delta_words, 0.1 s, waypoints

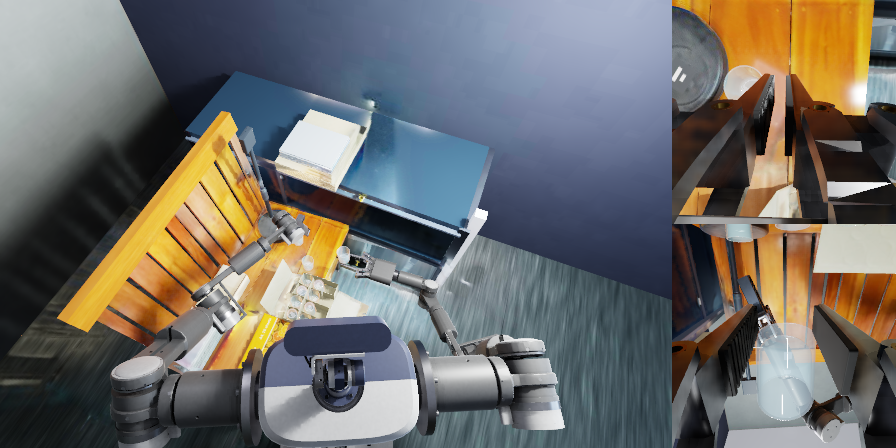R 39 1323 604, -94 5 33, -33 0 -94, 39. L -130 1336 737, 15 93 35, 93 -1 -36, 8. Camera 1479, 0 86 50, 100 0 0

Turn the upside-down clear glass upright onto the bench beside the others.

R down 3 near 1 tipaway 0 close 5 L right 70 up 55 near 55 tipnear 2 cw 6 tipright 2 close 1
